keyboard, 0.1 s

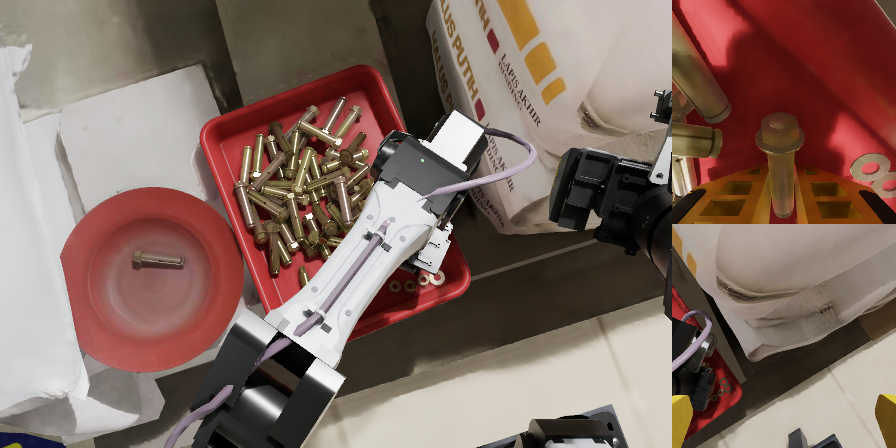R 251 630 192, 12 85 52, 97 1 -23, 94. L 75 939 212, -2 100 -4, 91 0 -42, 10. Camera 954, 0 97 25, 100 0 0

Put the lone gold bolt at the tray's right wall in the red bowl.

L> d2 r6 w2 i1 x10
